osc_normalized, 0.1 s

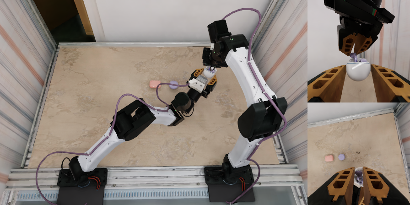R 417 -237 246, 47 -6 -88, -17 -99 -3, 15. L 382 -228 209, 74 -58 34, -63 -78 2, 49. Camera -177 17 950, 49 -1 -87, -2 -100 1

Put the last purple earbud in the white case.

[-0.005, -0.002, 0.002, 0.000, 0.000, 0.000, 0.77, 0.000, 0.000, 0.000, 0.000, 0.000, 0.000, 0.86]
